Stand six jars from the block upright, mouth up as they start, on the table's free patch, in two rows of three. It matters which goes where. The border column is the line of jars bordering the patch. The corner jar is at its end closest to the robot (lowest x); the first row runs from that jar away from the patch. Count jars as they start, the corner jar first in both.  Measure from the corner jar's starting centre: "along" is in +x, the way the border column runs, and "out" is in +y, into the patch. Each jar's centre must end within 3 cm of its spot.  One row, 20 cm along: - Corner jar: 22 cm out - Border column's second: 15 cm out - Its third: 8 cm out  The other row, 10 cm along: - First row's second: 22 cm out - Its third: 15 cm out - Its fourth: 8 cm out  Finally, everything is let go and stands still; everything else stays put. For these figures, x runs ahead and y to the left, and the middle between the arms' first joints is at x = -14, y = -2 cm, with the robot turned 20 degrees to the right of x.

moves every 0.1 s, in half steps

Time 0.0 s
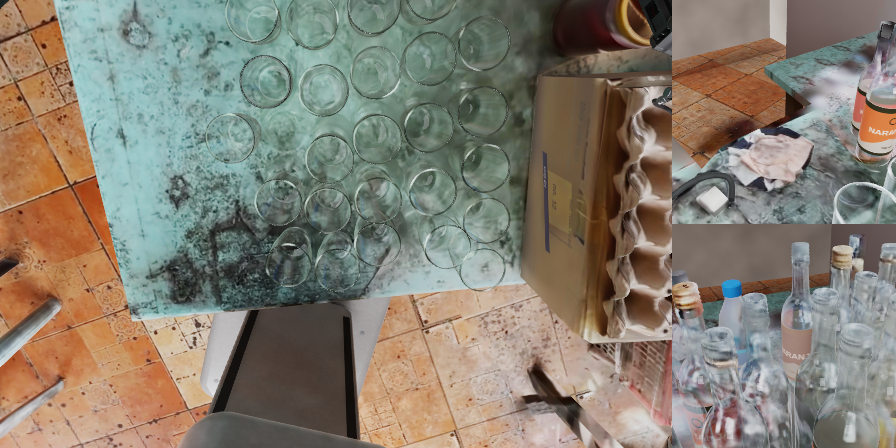C606 R581613272510558581599502486064e561574155 L445612289544557569585498448065e420575181

L506500485500508502464
L513500468500518504464
L520504440499534508476e445484480
L525506419499544512494e431478477
L524512403500552516500
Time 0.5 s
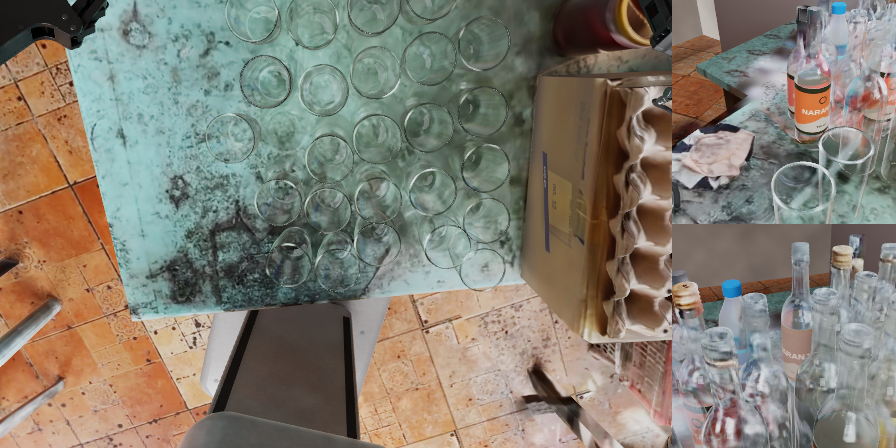C606 R581613272510558581599502486064e561574155 L451613275557560556567504426030e411572178

L529514396502556516500
L533518394500558516500
L533522396500558516500
L533524398500558516500
L533528398500558514500
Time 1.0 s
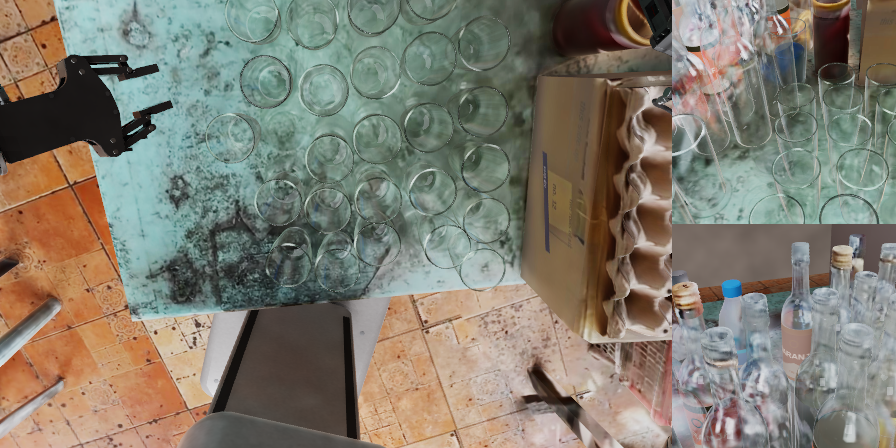C606 R581613272510558581599502486064e561574155 L460619248569569522520512403030e403568178

L533530398500558514500
L531534400500558516500
L531538402502558516500
L532540404502558516500
L530542404502558516500
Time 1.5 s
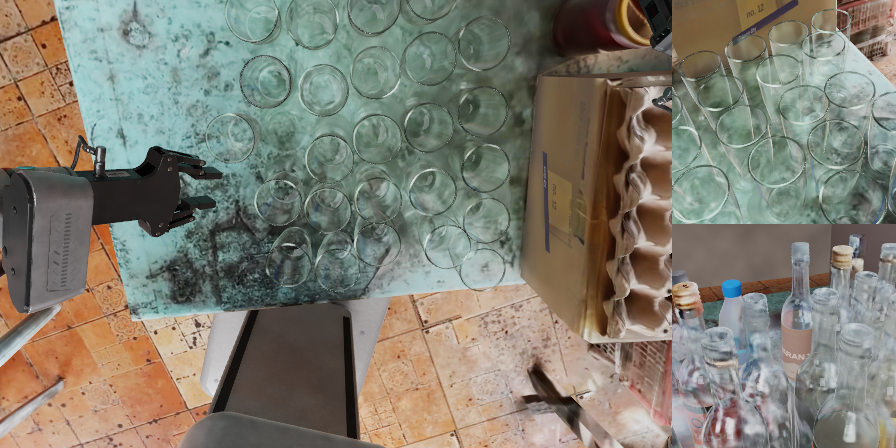C606 R581613272510558581599502486064e561574155 L468628222561579488466511406030e402567183

L532542408502560516500
L531542416502556514500
L530540424501550512500
L522532443499536508500
L516520464501524506500
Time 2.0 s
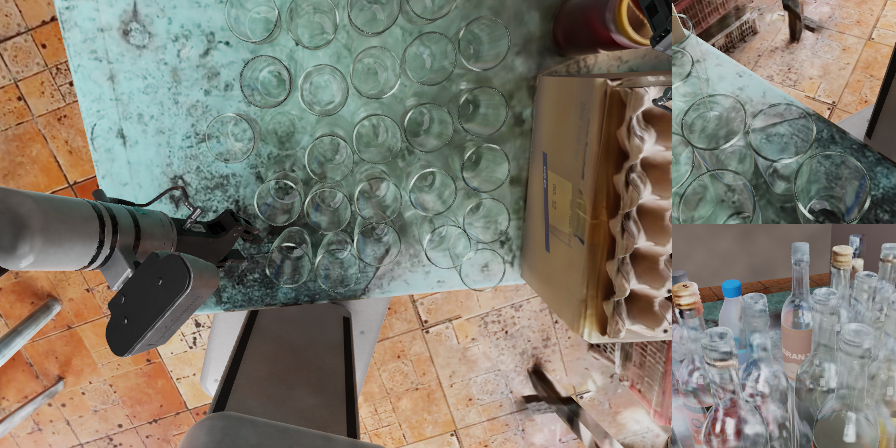C606 R581613272510558581599502486064e561574155 L474638203542584466430506429030e408569189

L508510485500512504500
L505502493
hold
hold
hold
L508506481502506502500
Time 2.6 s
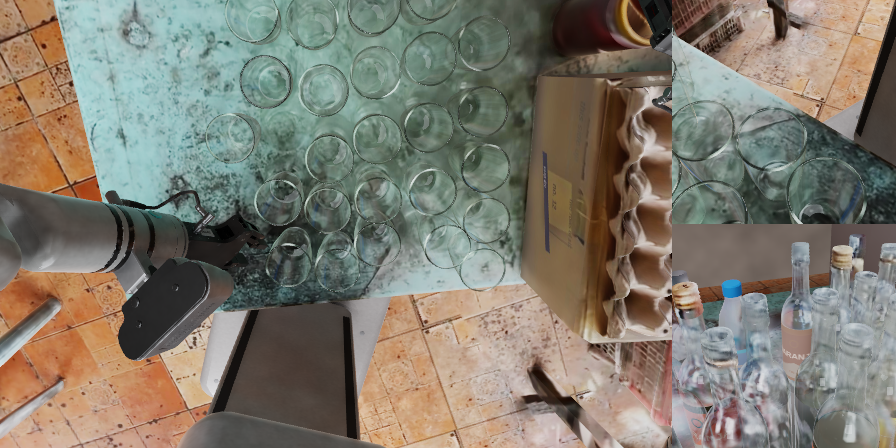C606 R581613272510558581599502486064e561574155 L475639202539585465427505432030e410570190

L514510464506512503500
L523520453508518503500
L523532455509520505500
L522540465507516505500e515504506
L521542476504510504500e511502513
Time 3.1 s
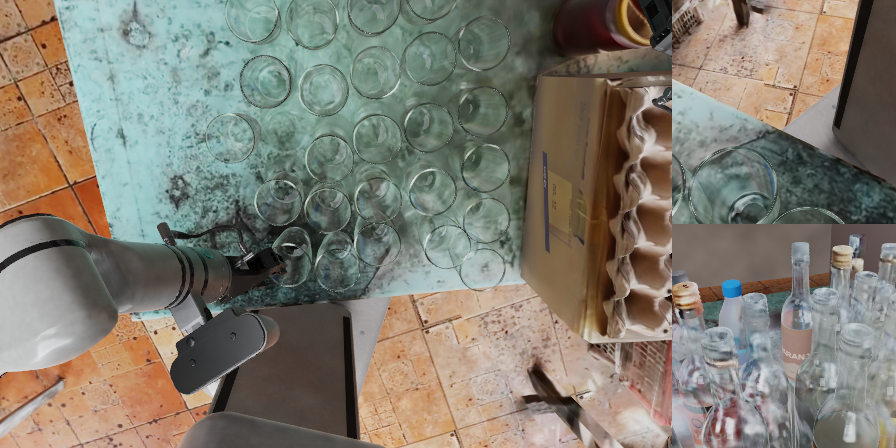C606 R581613272510558581599502486064e561574155 L480646191530589465418506443030e413572188

L509526491502506502500
L508520495500502500488
L511522493500500498488
L507514493500500500475
L504504498500500500481e495496509
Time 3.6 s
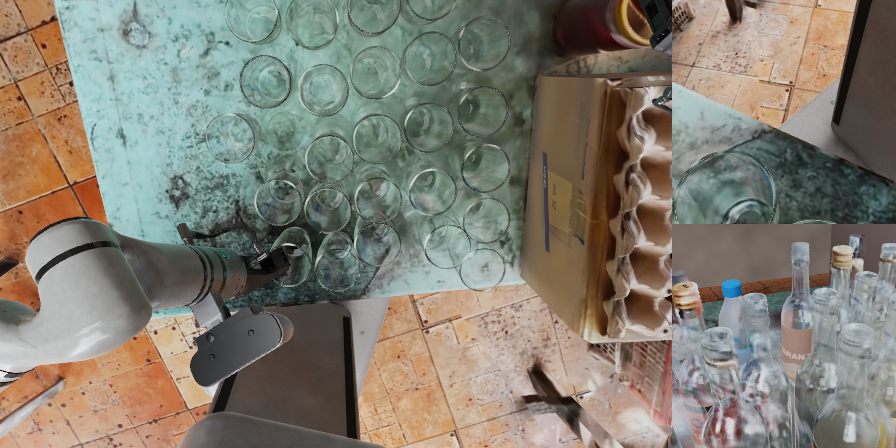C606 R581613272510558581599502486064e561574155 L482651190529589465417505445008e415572189

L502500500500500500491e493496509
L498500502500500500494
L498500502500500500494
L498500502500500500494
L498490502
L498480502
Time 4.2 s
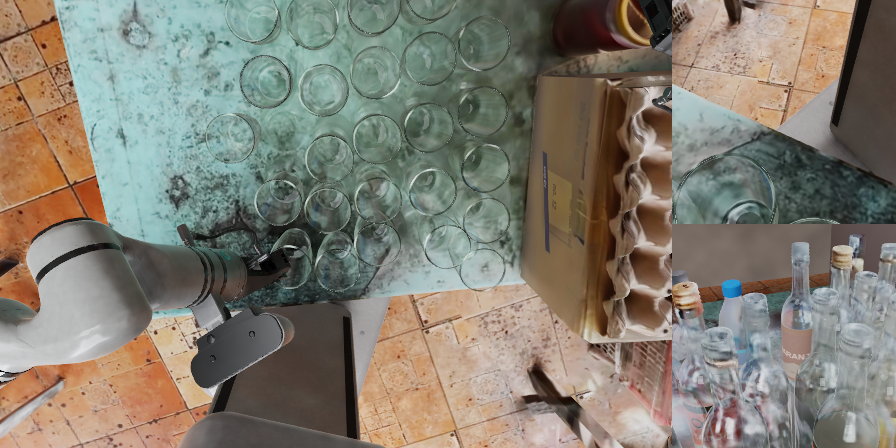C606 R581613272510558581599502486064e561574155 L482650189529589465417505445007e414572190

L500466502
L500460502
L500474502e486490518
L498492502e487492513
L496500502
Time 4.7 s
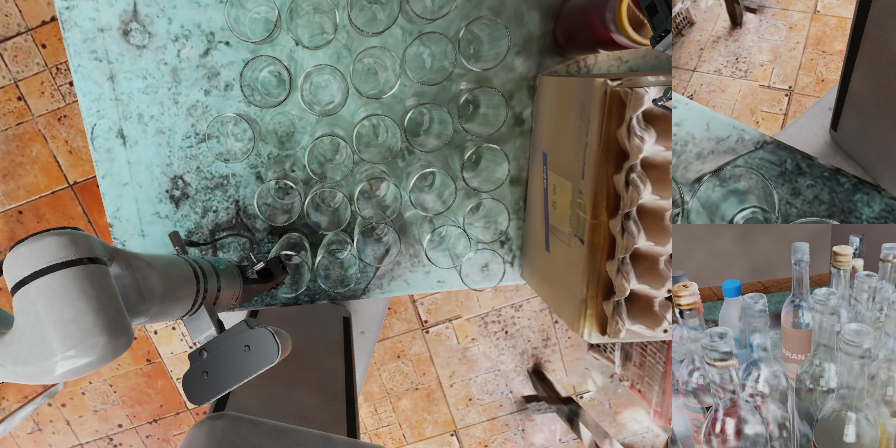C606 R581613272510558581599502486064e561574155 L482645190529589464417505445007e412570192

hold
hold
L485498508502498500494
L467498514500496500494
L435502531500488500494
L414502546500482500494
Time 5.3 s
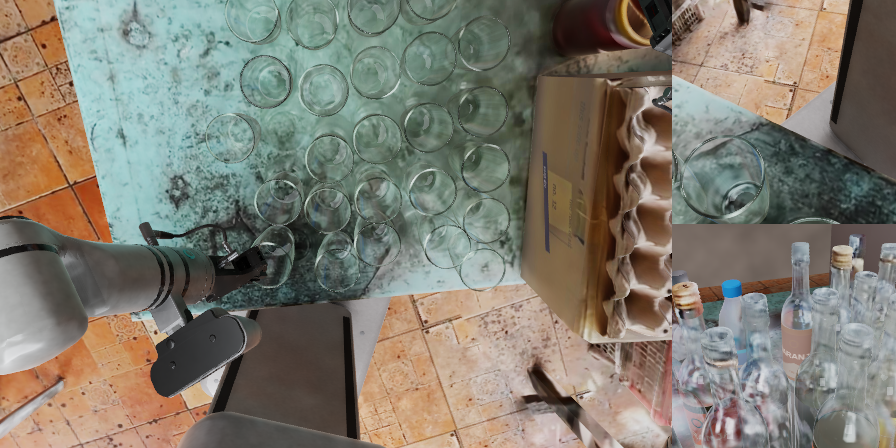C606 R581613272510558581599502486064e561574155 L474644194532589467420507441007e405568191

L392502564500472502494
L386502575498466502494
L385504587498464504494
L393500590498462502494
L400498596500464500494
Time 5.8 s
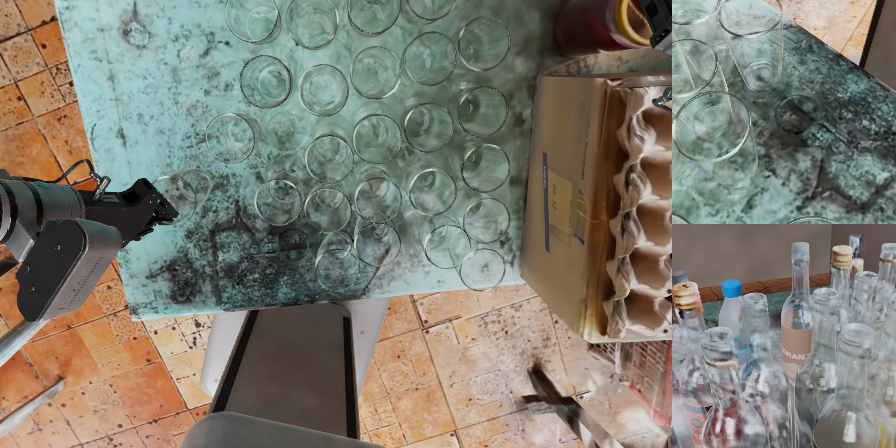C606 R581613272510558581599502486064e561574155 L447645215540589476440506420007e392559189

L400500594500466500494
L415502586500474502494
L430504574500482502494
L452508554500490500494
L464514540500492500494
